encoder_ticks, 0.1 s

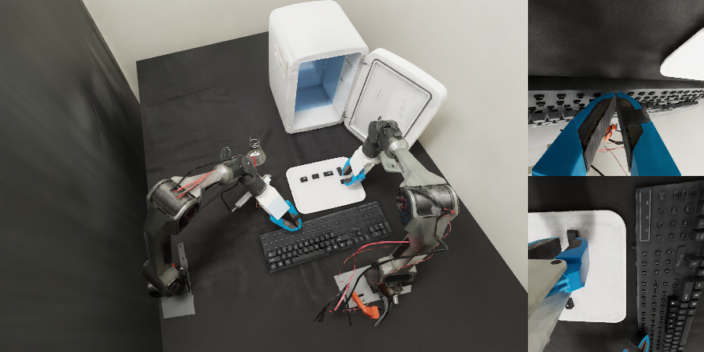R joints -14 101 -74 1 66 -138, 352 -279 33, 2 0 -100, -99 -15 -2, 24. L joints 35 114 -70 -51 61 93, 173 -76 31, -40 -56 -73, 64 -74 22, 0. Camera -135 26 955, 48 0 -88, -2 -100 -2
1883,3194,1203,2056,2795,472,24,2449,3342,1253,1464,2747,3102,0

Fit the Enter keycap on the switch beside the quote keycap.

1880,3211,1203,2053,2793,470,25,2440,3364,1258,1477,2724,3098,0
